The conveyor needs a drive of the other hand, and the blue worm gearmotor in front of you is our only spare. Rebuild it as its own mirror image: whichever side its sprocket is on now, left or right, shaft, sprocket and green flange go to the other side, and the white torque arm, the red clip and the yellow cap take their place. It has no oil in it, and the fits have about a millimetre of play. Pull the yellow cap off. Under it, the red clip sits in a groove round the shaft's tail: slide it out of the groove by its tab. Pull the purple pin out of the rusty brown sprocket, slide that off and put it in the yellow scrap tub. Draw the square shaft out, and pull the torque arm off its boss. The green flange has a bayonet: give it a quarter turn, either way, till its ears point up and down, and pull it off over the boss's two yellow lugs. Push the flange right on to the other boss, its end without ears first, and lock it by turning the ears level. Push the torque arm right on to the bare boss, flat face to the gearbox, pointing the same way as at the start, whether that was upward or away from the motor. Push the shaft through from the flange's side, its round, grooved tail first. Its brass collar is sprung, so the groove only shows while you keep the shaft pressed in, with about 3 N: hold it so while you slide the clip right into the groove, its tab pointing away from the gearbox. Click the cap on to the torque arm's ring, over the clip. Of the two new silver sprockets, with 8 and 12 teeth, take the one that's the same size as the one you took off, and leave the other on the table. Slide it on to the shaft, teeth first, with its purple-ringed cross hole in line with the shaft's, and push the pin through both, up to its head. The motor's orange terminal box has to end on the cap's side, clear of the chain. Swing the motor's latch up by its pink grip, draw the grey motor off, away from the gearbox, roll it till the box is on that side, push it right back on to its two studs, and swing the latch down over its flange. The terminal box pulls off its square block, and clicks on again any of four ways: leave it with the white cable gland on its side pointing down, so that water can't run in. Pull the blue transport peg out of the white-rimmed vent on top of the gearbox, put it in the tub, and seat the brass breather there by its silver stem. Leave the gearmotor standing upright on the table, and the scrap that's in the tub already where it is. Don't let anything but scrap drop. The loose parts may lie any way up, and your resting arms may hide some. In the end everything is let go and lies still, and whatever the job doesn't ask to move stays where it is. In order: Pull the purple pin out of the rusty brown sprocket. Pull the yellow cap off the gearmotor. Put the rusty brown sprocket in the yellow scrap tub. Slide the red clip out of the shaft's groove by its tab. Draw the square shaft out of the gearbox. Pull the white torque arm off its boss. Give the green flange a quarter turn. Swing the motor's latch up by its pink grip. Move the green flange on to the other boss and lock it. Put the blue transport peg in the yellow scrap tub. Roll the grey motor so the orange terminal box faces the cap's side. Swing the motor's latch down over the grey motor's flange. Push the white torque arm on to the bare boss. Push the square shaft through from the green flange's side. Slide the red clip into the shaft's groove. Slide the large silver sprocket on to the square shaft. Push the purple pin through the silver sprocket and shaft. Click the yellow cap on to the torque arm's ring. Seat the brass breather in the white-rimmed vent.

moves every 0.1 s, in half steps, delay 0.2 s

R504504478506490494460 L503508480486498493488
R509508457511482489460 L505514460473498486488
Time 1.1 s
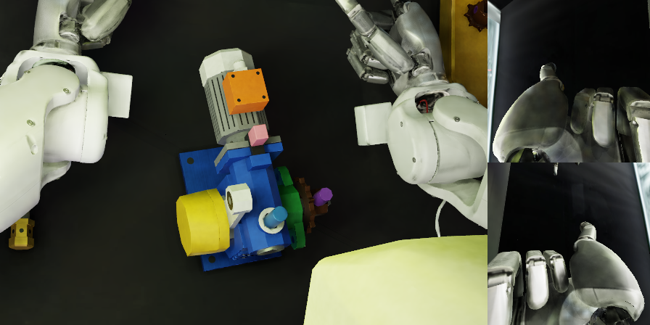C568 R573684363412497548460449424095e650641266 L512680366576488564448546572095e454645257

R517514435515474483462 L504522442463496481500
R518516419521466479477 L505526432455496479500
R523520403526460476493 L505530424451496477500
R526520392528454472500e543484455 L506530420448494474500
R526522388528454470500e541486453 L506532418446494474500
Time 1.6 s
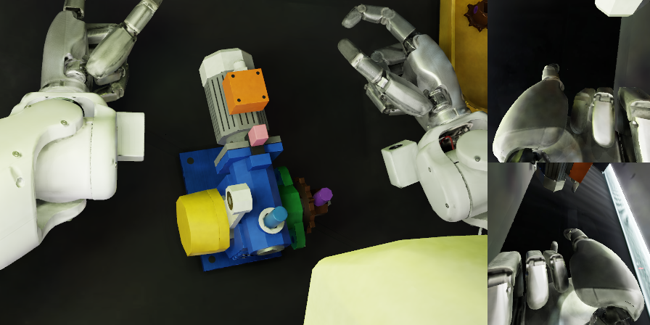C568 R575686349404504529472464411028e656638262 L514685354574495568455571554084e447643252

R528524388528454472500 L506530416448496474500
R523520399524458476500 L508532416448496472500
R520516413522464477500 L508532418446494472500
R515512431517472481500 L508530418446494474500
R512510449513478487500e516500471 L508530418448496474500
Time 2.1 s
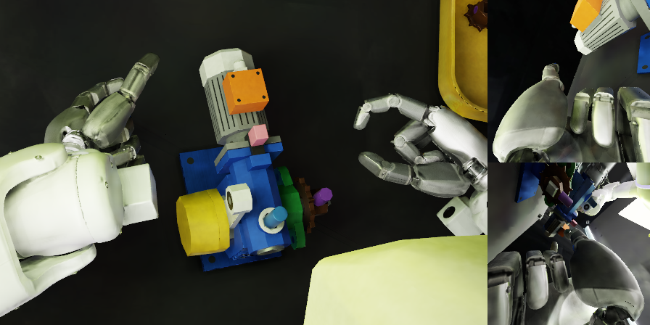C568 R582693317405530487512494401028e666633252 L517695330571514569478598503084e439638241

R506504474506488494500e510510477 L508532416448496474500
R503502492 L508530418446496474500
R500500498 L507528422450496474500
L507528428453494477500
L508522440461496481500
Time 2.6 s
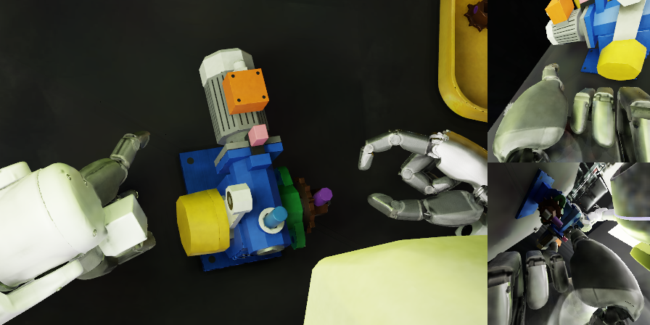C568 R583694308410538478524500403028e669632247 L519704307574529560504588453084e435635235

L505518452469498484500
L502510474483498491500
Re501508492 L500502494e500492506
Re501508492 Le500492506
hold
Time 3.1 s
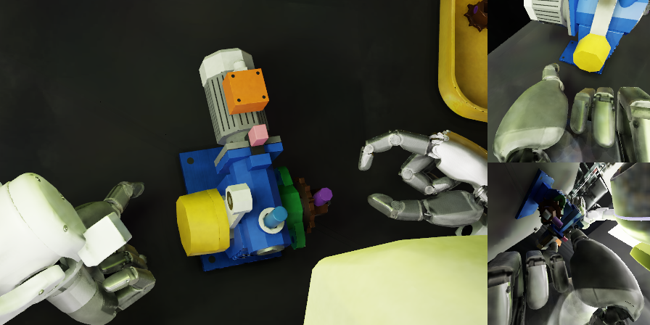C568 R584694308410538478524500403028e669632247 L521709295577534554517571431084e434634232

hold
hold
hold
hold
hold
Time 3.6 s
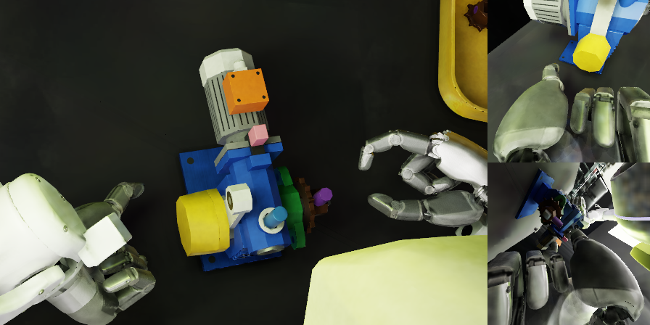C568 R584694308410538478524500403028e669632246 L521709295577534554517571431084e434633233

hold
R484508497 L516498501
R468514492 L534494502
R461516489 L544494501502502500500
R459516489 L546494501
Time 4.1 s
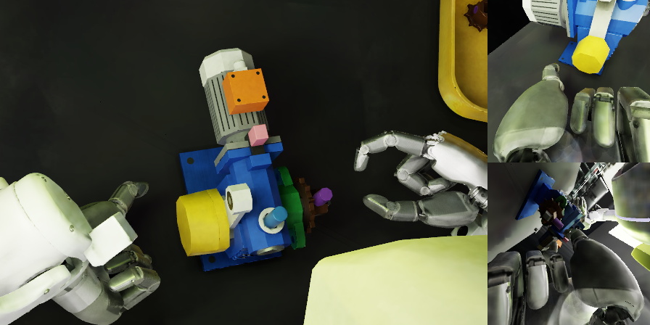C568 R581695307410538478524500403028e669634247 L523708295577534554517571431084e434634234

R459516489 L542494499
R463514489 L540494499
R478508492e496516496 L522496500e509498521
R494502498e501510492 L506500500e501490514
hold
